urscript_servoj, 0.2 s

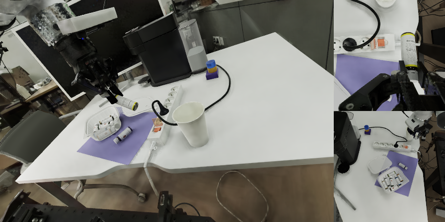R joints 21 -16 -37 -155 -30 138 -76, 368 -130 210, -6 -18 -98, -99 13 4, 22. Camera 38 -423 357, 76 40 -52, 22 -90 -38
servoj([0.3659, -0.2762, -0.6532, -2.7038, -0.5155, 2.4012, -1.3207])
rq_move(191)

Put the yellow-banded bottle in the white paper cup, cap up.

servoj([0.3953, -0.2487, -0.8356, -2.6401, -0.2524, 2.4110, -1.5523])
rq_move(254)
